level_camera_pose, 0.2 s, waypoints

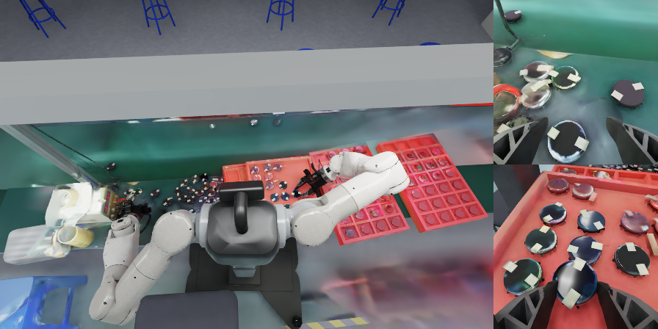R 255 1153 447, -66 71 -25, -35 0 94, 38. L -533 1205 403, -15 69 71, 98 -1 21, 57. Camera 1253, 0 89 46, 100 0 0
R564788362434571475465500594038 L367801351485569571598499521057

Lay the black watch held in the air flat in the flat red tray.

R564788362434571475465500594000 L365805345481571568596500526058
